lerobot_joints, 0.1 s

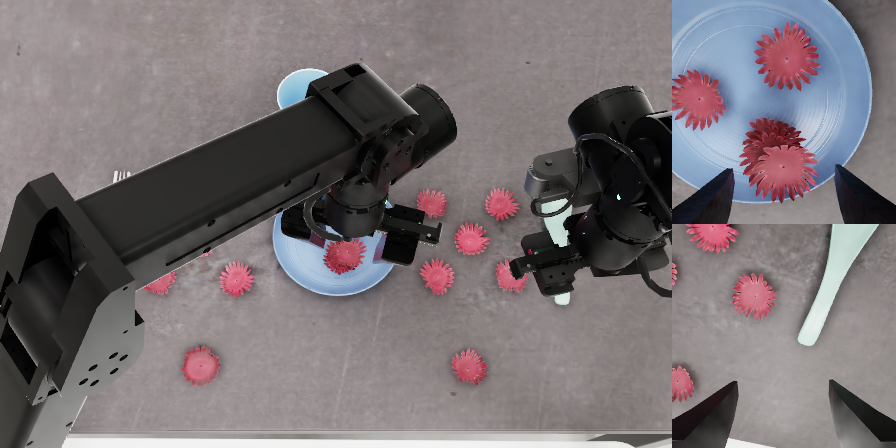R joints 13 83 62 -69 0 -2, 232 -248 95, -1 0 -100, 26 -97 0, 52. L joints -51 127 110 -74 0 -35, 274 -23 58, -2 1 -100, -25 -97 0, 57. Camera -5 6 730, 42 -2 -91, 0 -100 2
{"right_j1.pos": 12.9, "right_j2.pos": 82.6, "right_j3.pos": 62.2, "right_j4.pos": -69.1, "right_j5.pos": -0.1, "right_j6.pos": -2.4, "right_grip.pos": 60, "left_j1.pos": -50.8, "left_j2.pos": 127.4, "left_j3.pos": 110.1, "left_j4.pos": -73.9, "left_j5.pos": 0.0, "left_j6.pos": -35.0, "left_grip.pos": 65}

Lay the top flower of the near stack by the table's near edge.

{"right_j1.pos": 12.9, "right_j2.pos": 82.6, "right_j3.pos": 62.2, "right_j4.pos": -69.1, "right_j5.pos": -0.1, "right_j6.pos": -2.4, "right_grip.pos": 61, "left_j1.pos": -50.7, "left_j2.pos": 127.0, "left_j3.pos": 107.4, "left_j4.pos": -71.3, "left_j5.pos": -0.3, "left_j6.pos": -35.0, "left_grip.pos": 35}
